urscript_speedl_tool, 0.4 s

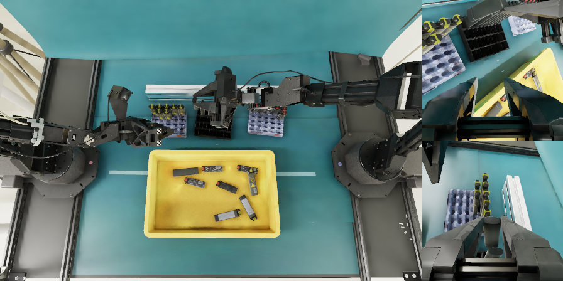R -34 671 323, -91 40 14, 7 -17 98, 20. L -117 681 237, 76 57 31, 65 -64 -41, 31. Camera 806, 1 96 29, 100 -1 0

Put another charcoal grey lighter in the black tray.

speedl(in_tool([-0.034, -0.006, 0.014, 0.00, 0.00, 0.00]), a=5) # right
rq_move(240) # right
speedl(in_tool([0.000, 0.000, 0.000, 0.00, 0.00, 0.00]), a=5) # left
rq_move(137) # left
